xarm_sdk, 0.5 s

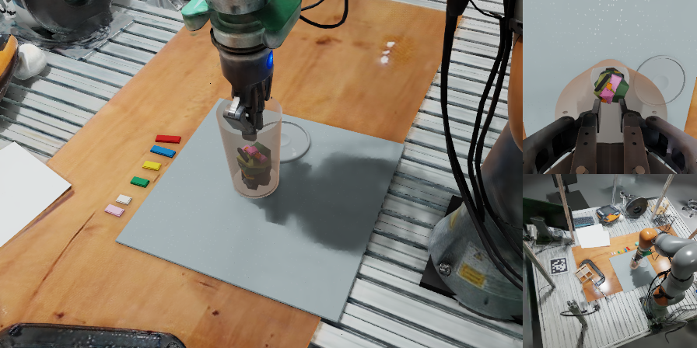R 407 15 135, 0 0 -100, 8 -100 0, 24. Camera 67 565 739, 35 -57 -74, -89 -46 -6
arm.set_servo_cartesian([407.1, 15.2, 135.4, 179.8, -0.1, 4.6])
arm.set_gripper_position(233)

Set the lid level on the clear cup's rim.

arm.set_servo_cartesian([410.2, -17.7, 199.7, 182.8, -0.5, 3.7])
arm.set_gripper_position(239)
